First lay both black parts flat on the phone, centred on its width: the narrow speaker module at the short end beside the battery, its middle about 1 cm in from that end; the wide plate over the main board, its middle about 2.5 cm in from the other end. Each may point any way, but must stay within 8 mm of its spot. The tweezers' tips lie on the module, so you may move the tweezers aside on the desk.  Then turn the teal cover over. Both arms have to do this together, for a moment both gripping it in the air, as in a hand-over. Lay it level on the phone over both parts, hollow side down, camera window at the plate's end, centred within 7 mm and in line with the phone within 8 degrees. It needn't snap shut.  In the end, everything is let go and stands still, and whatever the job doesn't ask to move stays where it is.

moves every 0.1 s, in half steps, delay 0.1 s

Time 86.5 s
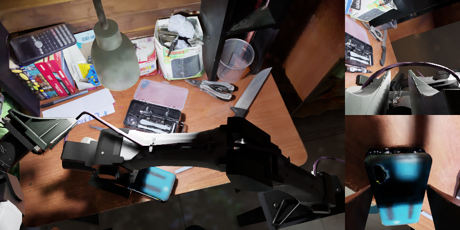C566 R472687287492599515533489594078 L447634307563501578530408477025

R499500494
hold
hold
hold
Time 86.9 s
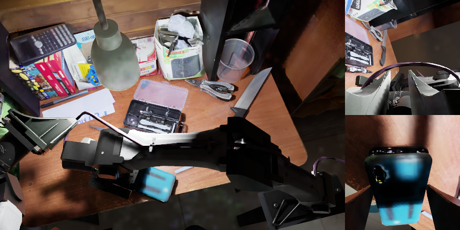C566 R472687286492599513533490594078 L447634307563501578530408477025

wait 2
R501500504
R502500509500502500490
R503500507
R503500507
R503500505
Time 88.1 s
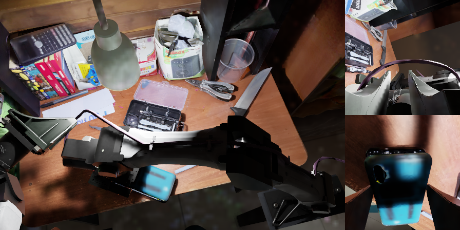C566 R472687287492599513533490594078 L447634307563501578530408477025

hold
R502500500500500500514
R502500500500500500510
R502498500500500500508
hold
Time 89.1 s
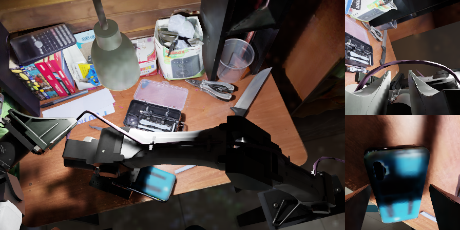C566 R473688287493599513533490594086 L447634307563501578530408477025

R487424501502500519500
R487436501501500515500
R492456500502500511500
R494474501501500506500
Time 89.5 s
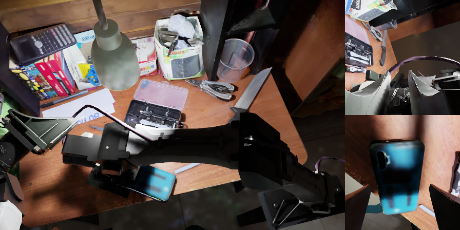C566 R472681287487598514534491594086 L447634307563501578530408477025

R496478501
R496478501
R496478501
R496478501
R496480501
R496486499
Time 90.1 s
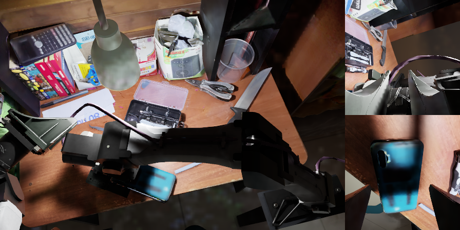C566 R472680287486598514534492594086 L447634307563501578530408477025

R496492499
R496496499
R496496499
R496496499
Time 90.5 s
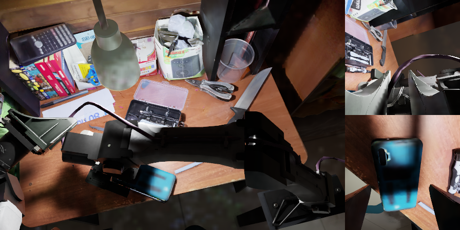C566 R472679287486598514534492594086 L447634307563501578530408477025

hold
hold
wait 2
R505504503500500500492
R513506507500500502492
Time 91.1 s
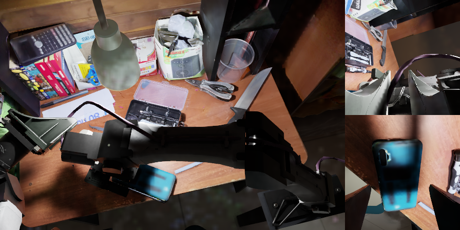C566 R472678287485598514534492594084 L447634307563501578530408477025

R524510513497500504477
R537518518496500501482
R546526522494498499472
R549532520494498499481
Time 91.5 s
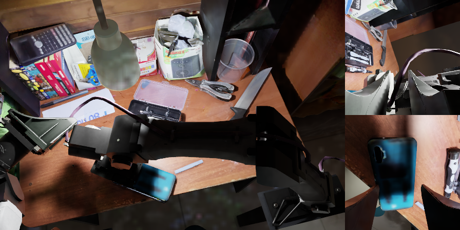C566 R474677289481597513535494594058 L447634307563501578530408477025

R550532517494496499472
R546530514494496499482
R537526508494496499490
R532524505496496499483
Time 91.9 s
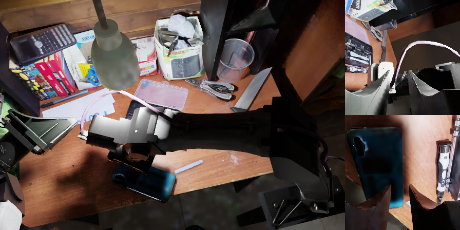C566 R479679293478597512535497594027 L447634307563501578530408477025

R530526504496498497483
R530526504496498497491
R529526506
R526524503
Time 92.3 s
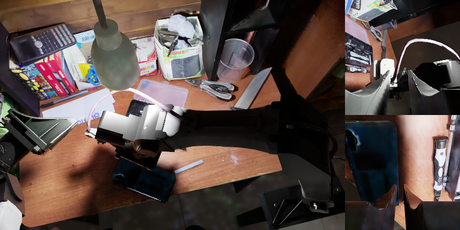C566 R482680295476597511534498594010 L447634307563501578530408477025

R524524503496498497500
R524524503
R526524501
R520522500
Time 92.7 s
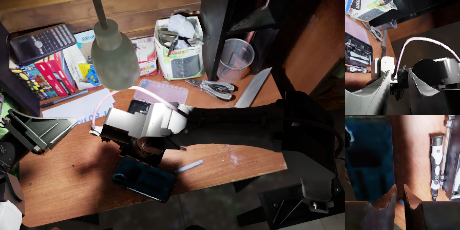C566 R484680296476596510534499594010 L447634307563501578530408477025

R517522497
R515522497
R515522497
R515522497
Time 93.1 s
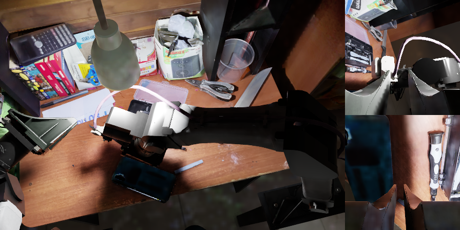C566 R485681296476597510534499594010 L447634307563501578530408477025

R513518499
R506510499
R502506498
R500504498
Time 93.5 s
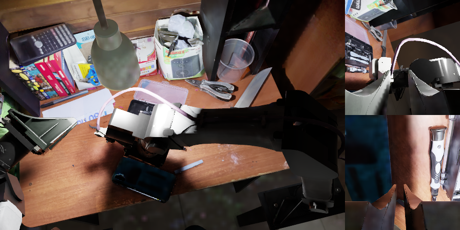C566 R486683296477597509533499594010 L447634307563501578530408477025

R502504498
hold
hold
hold
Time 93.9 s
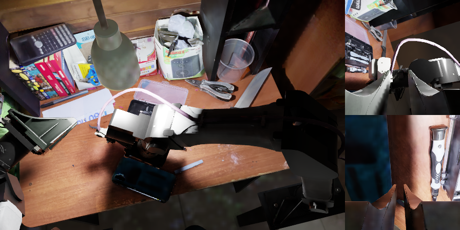C566 R486683296477597509533499594010 L447634307563501578530408477025

hold
R500510498498500498490
R500518498497500495490
R500520498
R500524498497500495500
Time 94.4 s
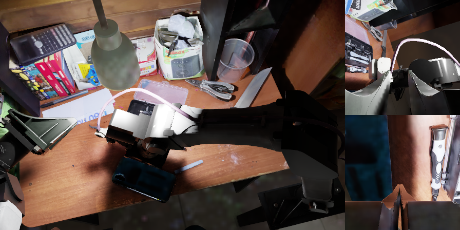C566 R486683296477597508533500594000 L447634307563501578530408477025

R502530498497500493500
R504534499498500491500
R506540499496500489500
R506544499496500489500
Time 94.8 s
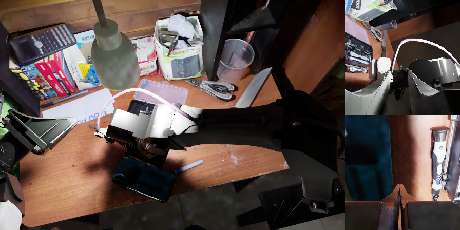C566 R486683295477597508533500594000 L447634307563501578530408477025

R506542499496500489500
R506536499498500491500
R506532501498500491500
R506530501498500491500
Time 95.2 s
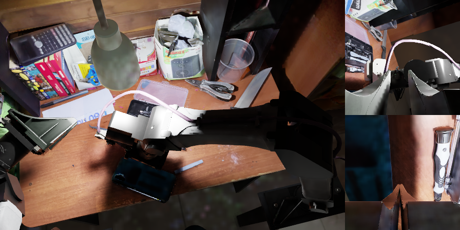C566 R486685295478597507533500594000 L447634307563501578530408477025

R506530499498500491500
R506528499498500491500
R506528501498500491500
R506522501499500494500
R502510500
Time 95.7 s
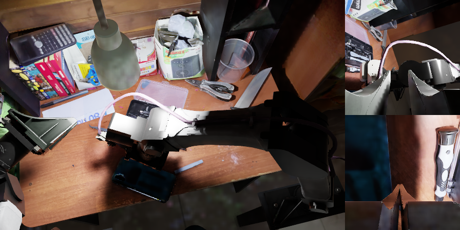C566 R487689295482598506533500594000 L447634307563501578530408477025

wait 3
R498500498
R495500493
R496500489500498500500
R495500487
R495500487500496500500
R493500486
R493498484
R492498482
R491496484
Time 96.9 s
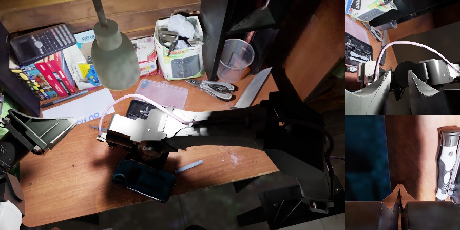C566 R487689295482598506533500594000 L447634307563501578530408477025

R492496482
R492496482
R492496482
R491496484
R491496484
R492496488
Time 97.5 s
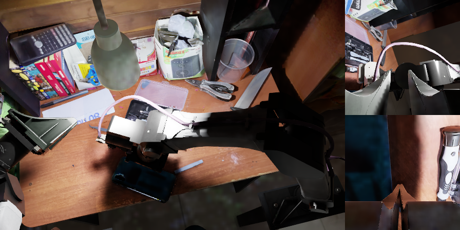C566 R487689294482598507532499595000 L447634307563501578530408477025

R493496494
R496496501
R496496501
hold
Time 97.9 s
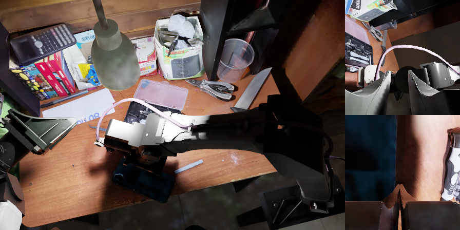C566 R486689293482598506531499595000 L447634307563501578530408477025

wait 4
R499488504501500504500
R498478510501500506500
R498460510502500511500
R496440511503502515500
R494424509504500519500
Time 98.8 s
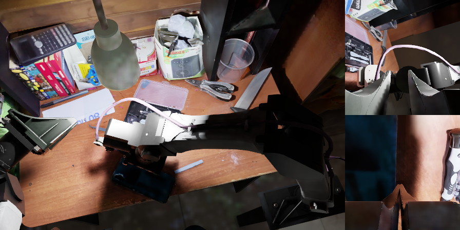C566 R486689293481598506532500595000 L447634307563501578530408477025

R492412509505500524500
R494428509504500519500
R498452508501500513500
R503472507501500506500
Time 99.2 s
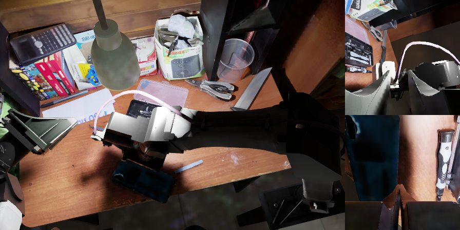C566 R485680293474596508531501595000 L447634307563501578530408477025

R503476507501500506500
R501476506503500507500
R501476506503500507500
R501476506503500507500
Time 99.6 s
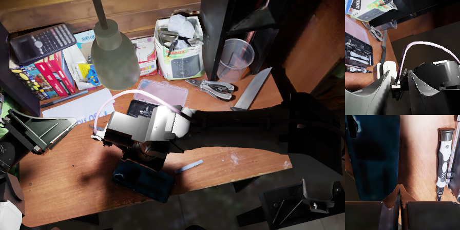C566 R485680293474596508531501595000 L447634307563501578530408477025

R501482506
R503492507
R505504505
R505506503
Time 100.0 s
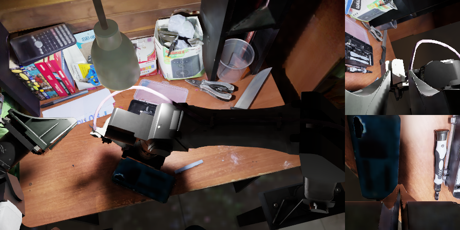C566 R484676293471595508532501595000 L447634307563501578530408477025

R504506501
R504506501
R504506501
R504506499
R502504500
hold
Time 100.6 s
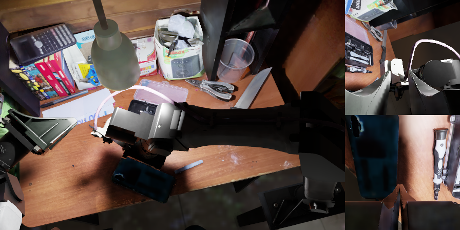C566 R485677294472596508531501595000 L447634307563501578530408477025

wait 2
R500502500500500500540
R500502500500500500540
R500502500500500500540
R500502500500500500540
